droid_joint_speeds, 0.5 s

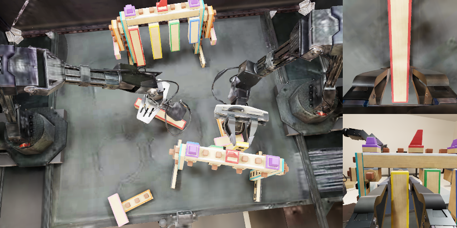R joints -15 19 52 94 104 18, -135 -170 202, -93 25 25, 26 96 1, 31. L joints 9 24 14 -1 54 41, 54 68 19, 0 1 -100, -84 54 1, 31. Camera -273 25 910, 32 -2 -95, -11 -99 -1

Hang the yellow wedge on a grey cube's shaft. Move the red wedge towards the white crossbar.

[0.00, 0.00, 0.00, 0.00, 0.00, 0.00, 1.00, -0.01, -0.03, 0.03, 0.01, 0.03, -0.03, 0.00]
